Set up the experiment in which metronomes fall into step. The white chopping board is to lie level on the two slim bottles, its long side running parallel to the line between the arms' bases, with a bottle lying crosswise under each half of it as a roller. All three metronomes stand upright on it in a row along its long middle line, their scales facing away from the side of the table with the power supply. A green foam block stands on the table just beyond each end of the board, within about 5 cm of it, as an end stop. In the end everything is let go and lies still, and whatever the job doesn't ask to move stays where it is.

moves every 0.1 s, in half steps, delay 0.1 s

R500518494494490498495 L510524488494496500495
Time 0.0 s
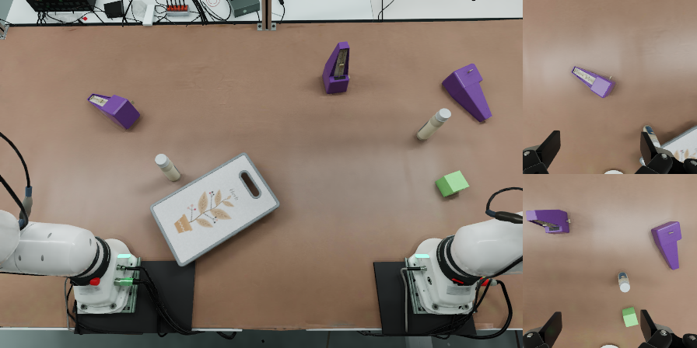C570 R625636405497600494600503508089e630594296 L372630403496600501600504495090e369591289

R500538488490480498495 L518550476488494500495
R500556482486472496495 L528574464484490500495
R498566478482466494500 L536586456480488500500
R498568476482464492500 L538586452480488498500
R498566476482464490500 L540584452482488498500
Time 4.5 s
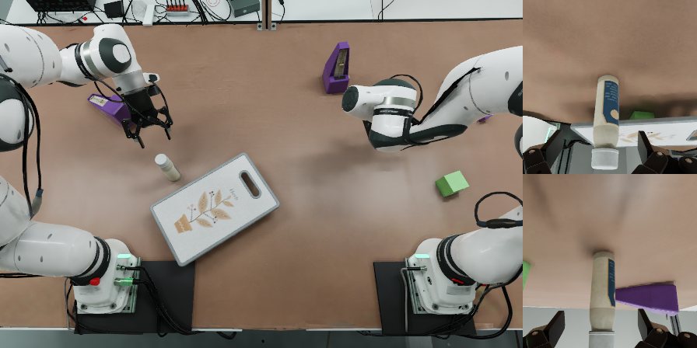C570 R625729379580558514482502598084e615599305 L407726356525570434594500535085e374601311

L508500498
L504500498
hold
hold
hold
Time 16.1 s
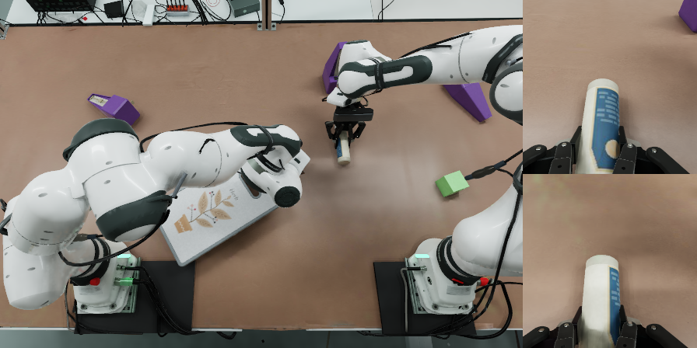C570 R565756368502581442400500497042e627626337 L507755368499570571600499502043e431624292

R500498500500500500525 L500500500500500500525
R500498500500500500525 L500500498500500500525
R500498502500500500520 L500498498500500500519
R500470520500502500506 L502472474498500500506
R500444540 L502446452
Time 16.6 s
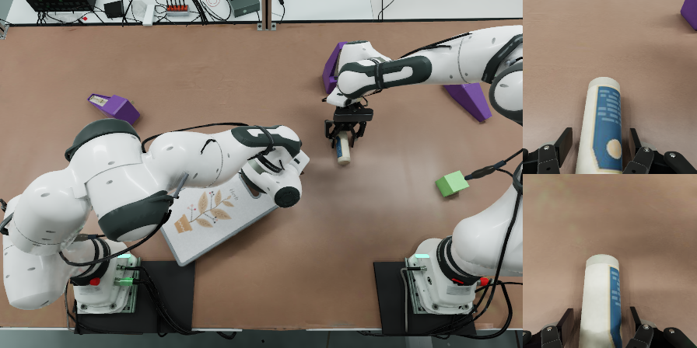C570 R565756368502581442400500497067e628626337 L507756368499570571600500502067e431624291

R510418560506516500500e524476484 L494414416490504508500
R518404570510528500500e532460472 L482386386484506514500
R522424550508524500522 L472400402482506514486
R532442530510526498522 L456406408478508518486
R530460510510530496522 L444418416472510524486
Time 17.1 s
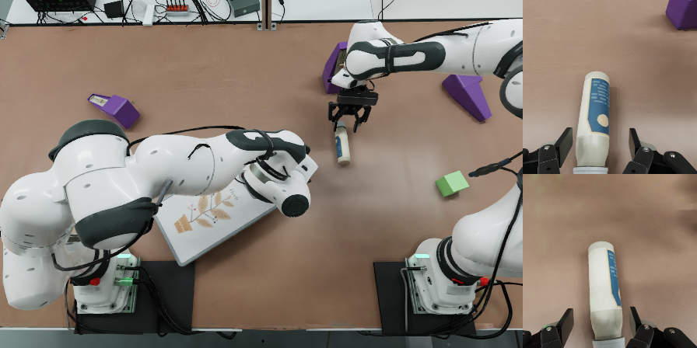C570 R567747380496584446400500507074e632624336 L511745356498572569600503500060e428618288

R522470500510534498509 L440434420470512526500
R528474496514540498500 L442436416468516528500
R538474494518548496500 L440436412466518528500
R548474494520552494500 L438442404466522530500
R556472492520556490500 L436444398466524530500
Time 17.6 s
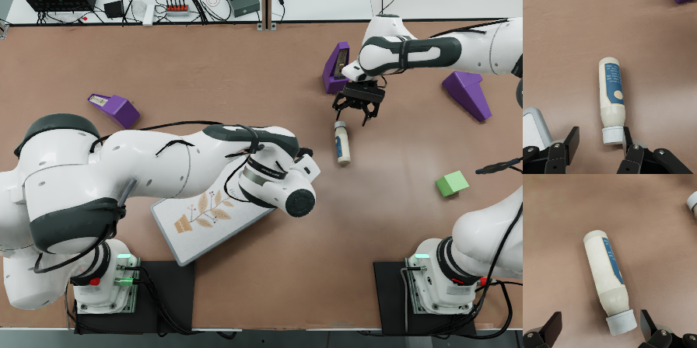C570 R571744385486587454404500529089e636619332 L505736344491581557598517492053e419609285

R560472488520556488500 L434454394470526530500
R562472486520556486500 L434460392472528530500
R564474484520556486500 L434470392476530530500
R566474482520558484500 L434474392478530530500
R570474480520558482500 L434478394484530530500
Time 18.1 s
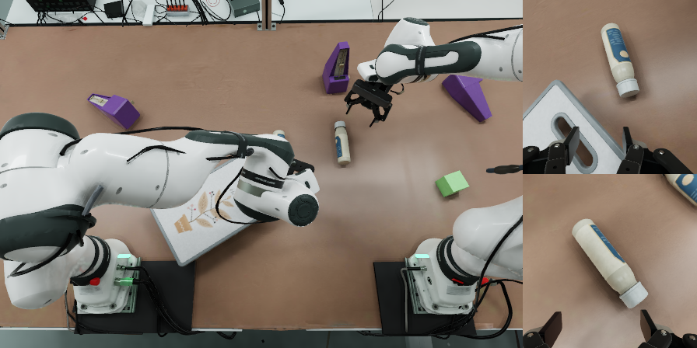C570 R578743387478592469419501559089e638609322 L498731327483587547591532475053e413604282

R574474480518558480500 L434478394488530532500
R576474478518558480500 L434478394494530534500
R578474478518560480500 L436478392498530538500
R578472476516560478500 L436482392504530542500
R580472472516560478500 L438486394508530544500
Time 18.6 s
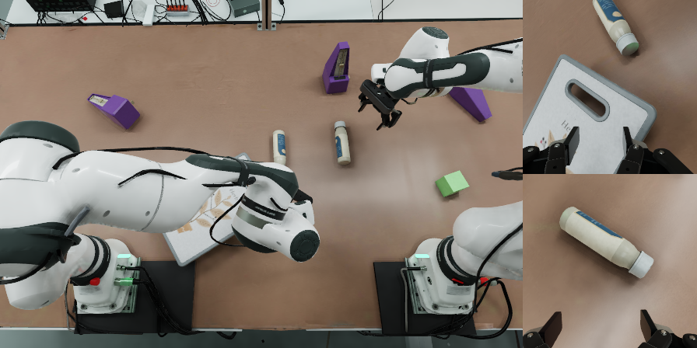C570 R588742386480597485447502585089e635601311 L489730308472582550576551460053e413603277

R580470470514560478500 L444498402512528548500
R580470468514558476500 L452508412516528550500
R580468466512558476500 L464516424520524550500
R580468466512558474500 L474524430522522550500
R582468464512556474500 L480526434524520552500
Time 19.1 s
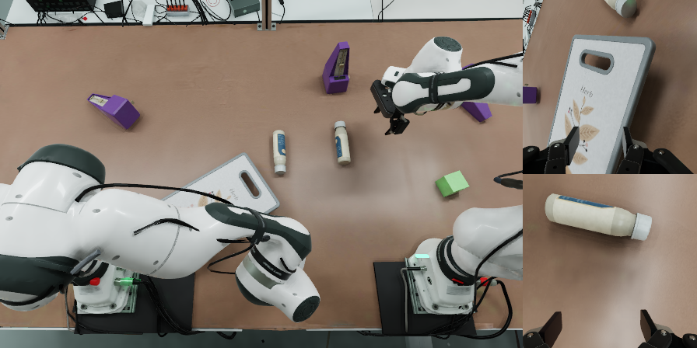C570 R597741382487599492476504597089e632597303 L480731293460567563555572458053e420607270

R584468462510556472500 L482528436526518552500
R584468458510556472500 L482526436526516552500
R584468456508556472500 L484524436526514550500
R584468452506554474500 L490514450520510540500
R586466448504554474500 L496506464512506532500
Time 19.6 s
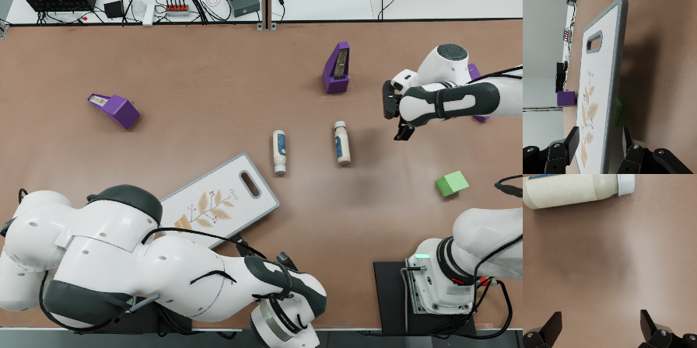C570 R608740377500600495512505599089e629594296 L475737282452539578528592471053e434623261

R588466444502554474500 L502494480504502522500
R590464442500556474500 L504484492498500514500
R590464438498556474500 L504478498494500510500
R592466436496556474500 L504476500492502508500
R592466434496554476500 L500476498492502508500
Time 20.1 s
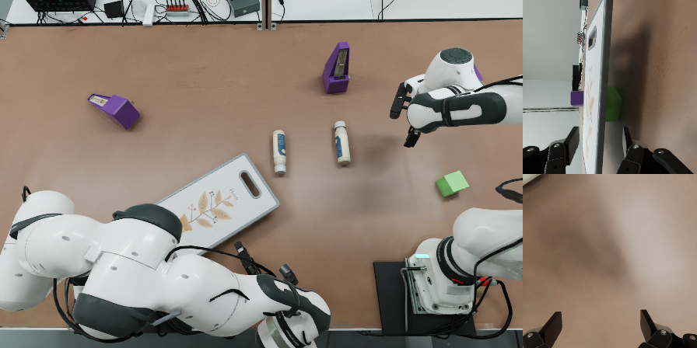C570 R621738367512599488548505588089e628592290 L475740279450530581520595477053e440632256

R592468432496554478500 L498478496492502508500
R592468428494554478500 L496480496494502508500
R592468424494554478500 L496484496494502504500
R590468420492554480500 L494490496
R586470422492552482500 L492496496
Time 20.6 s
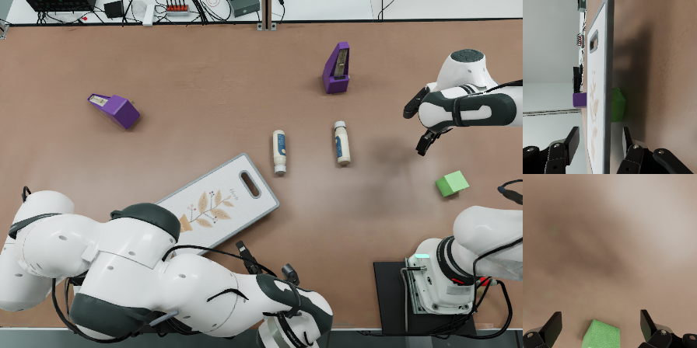C570 R633737357516596476572505569089e627591286 L476737278450530581517595474053e439631256

R568472438496540486500 L488500500
R558474444496534488500 L488504502
R550474448498530490500 L490506502
R546474450498528490500 L494506500
R542476454500524492500 L498504498
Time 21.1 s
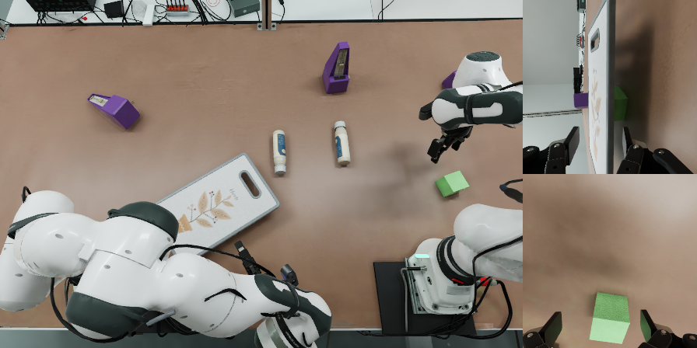C570 R643736348516592465587504550089e628591285 L475737278450530581515595474053e438630257

R534476462502518492500 L500504496
R530478466502516494500 L502504496
R526478468502514494500
R526478468502514494500
R526478468502514494500
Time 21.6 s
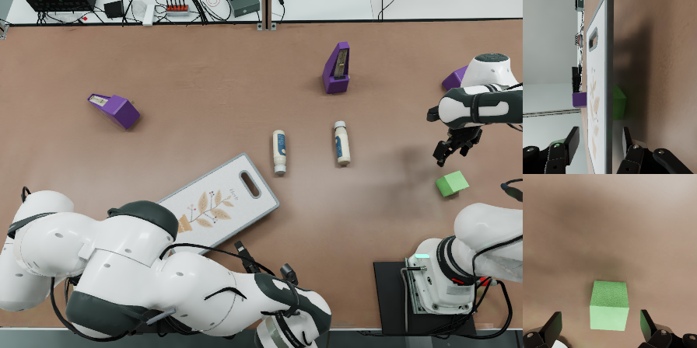C570 R647735344514591461591503541089e629591285 L475737278450531581516595473053e438630257

R526478468502514494500
R526478470502512494500
R522478476504510496500
R518478480504506496500
R514478482506504496500
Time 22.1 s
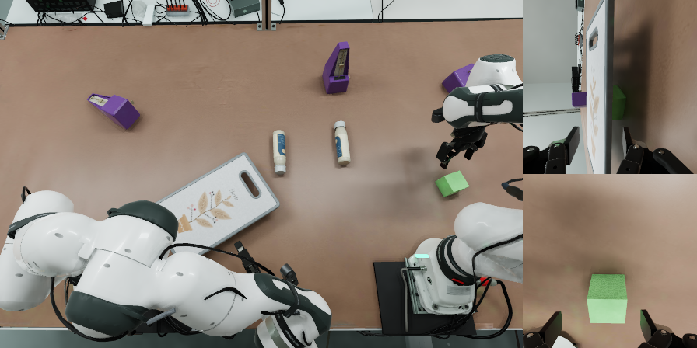C570 R649735342513590458594503535089e629591284 L475737278450531580517595473053e438630257

R512478484506504496500
R512478484506504496500
R512480484506504496500
R510480486506502496500
R506482492506502498500
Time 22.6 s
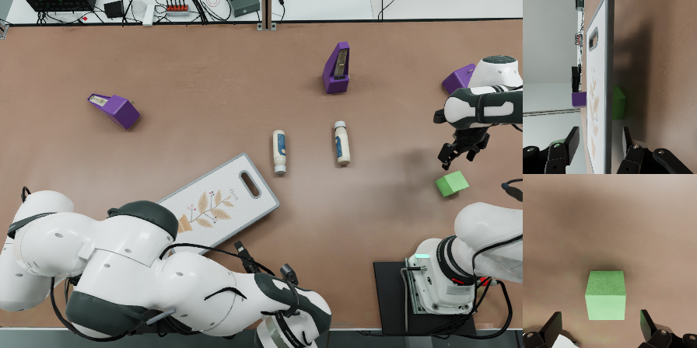C570 R650734340513590458594502534089e628590283 L475737278450531580517595473053e438630257

R500484502
R496488506
R492494508
R492500506
R494504504
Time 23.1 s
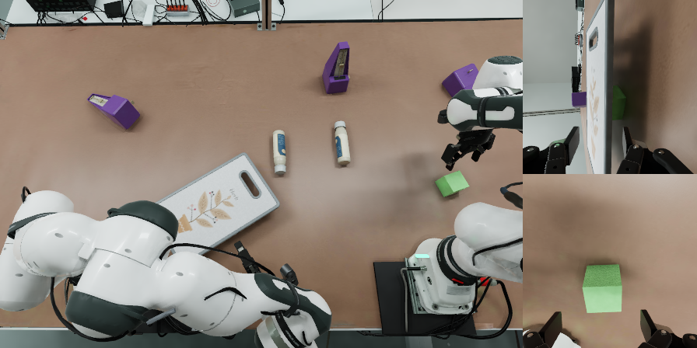C570 R651732339515591460594499533089e625590278 L475737278450531580517595473053e438630257

R496506502
R498506502
R498506502
R498506502
R498506504
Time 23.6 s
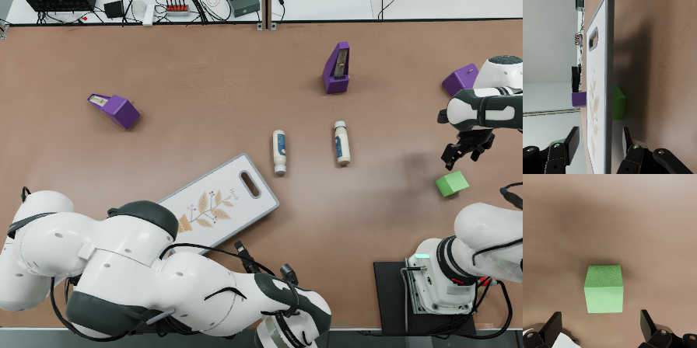C570 R651732339514591461594500533089e625590278 L475737278450531580517595473053e438630257

R498506502
R498506504
R498506502
R498506504
R498504504
R500502506
R500500506
R500498506
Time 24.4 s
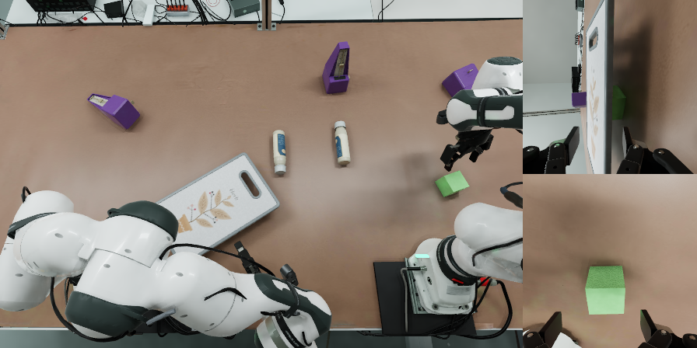C570 R650733339514591460594501534089e626590279 L475737278450531581517595473053e438630257

R502498506
R502498504
hold
hold
hold
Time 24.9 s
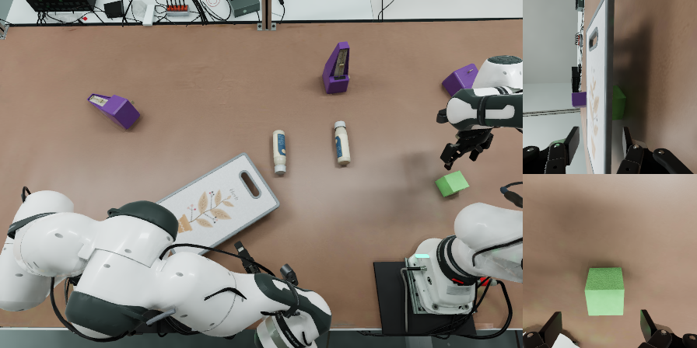C570 R650732340513591460594501534089e626590279 L475737278450531581517595473053e438630257

hold
L484508524
L470518548
L466520554
L458522570
L454518578
L460512576
L464506570
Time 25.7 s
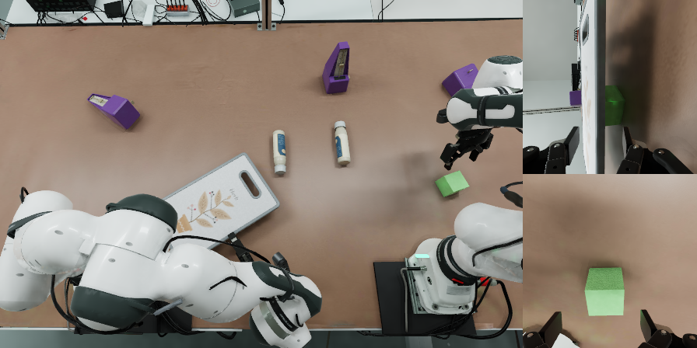C570 R650732340513591460594501534089e626590279 L468743287447530580516595474053e439630260

L474498554
L484494540500506496500
L494490526500506496460
L500490516500506496460
L504490512500508496460
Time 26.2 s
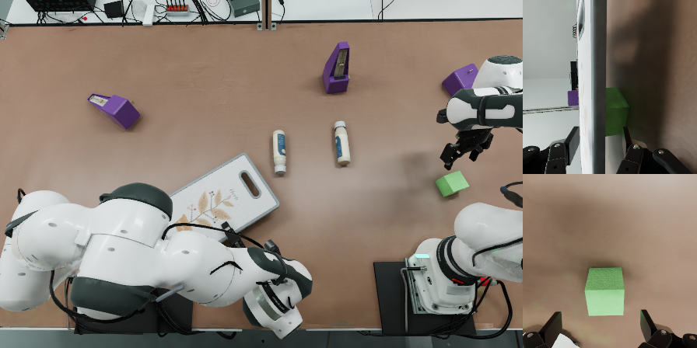C570 R650732340513591460594501533089e626590279 L463745294446530579516595475044e438628264

L504490512500508498464
L504494512498508496478
L506506508496508496480
L508494504498506498481
L510482500502506500481
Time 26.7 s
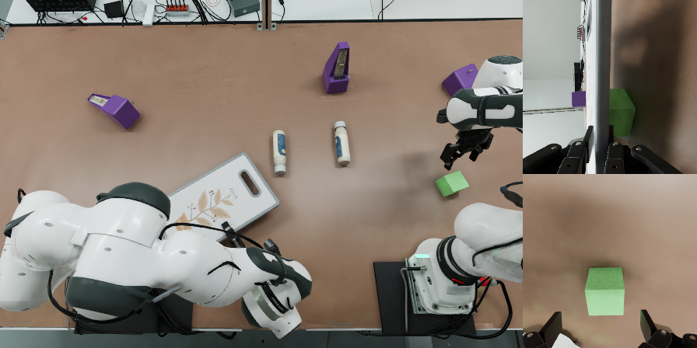C570 R650732340513591460594501533089e626590279 L463743295447528580515596476019e437626264

L510462500508506504490
L510442498512506508490
L512426496516504510485
L514416494518504512488
L514408496520504514490
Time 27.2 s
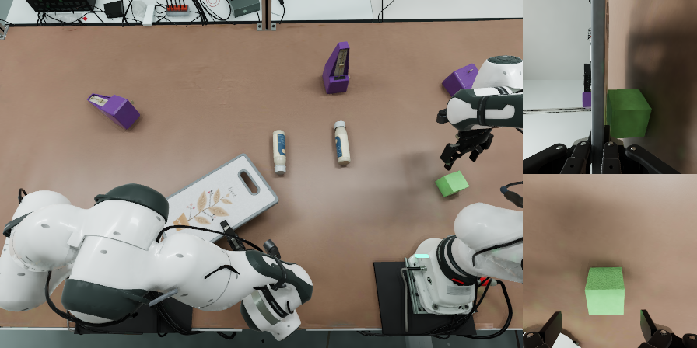C570 R650732340513591460594501533089e626590279 L462737296447522582513598482011e436626262

L512398498522504518490
L512412502518502516489
L512430504514502512490
L512446506510502510490
L512454508508502508490
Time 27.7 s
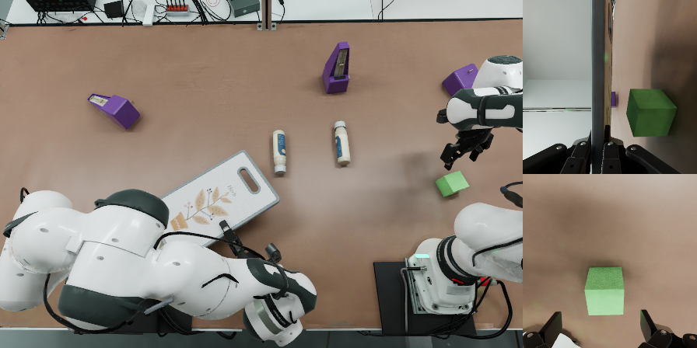C570 R650732340514591460594501533089e626590279 L463729294446513583508599490011e436626260

L510456508508502508490
L510458506506504508490
L510462504506504506490
L508474502504502504490
L504484502
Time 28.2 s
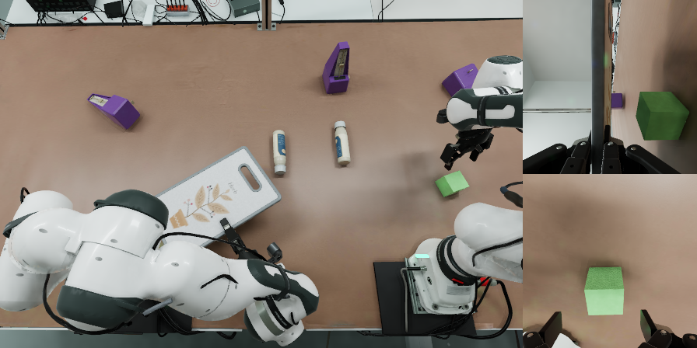C570 R651732340514591460594500533089e626590279 L464724295447509584505600492011e436625260

L502494502
hold
L498504502
L498504502
L498504500
L498504500
R504526488 L510506510498504500490
R508554476 L522506518
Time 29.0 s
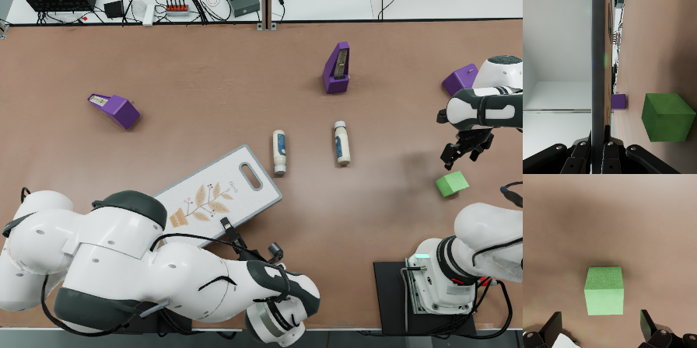C570 R651732340514591460594500533089e627590280 L464723295447508584505600493011e436625260

R510570470 L528506524498506500490
R508584466 L546510536496510498490
R506586464 L562512548496512498490
R506584466 L574514556494514498490
R502570472 L580516560494514498490
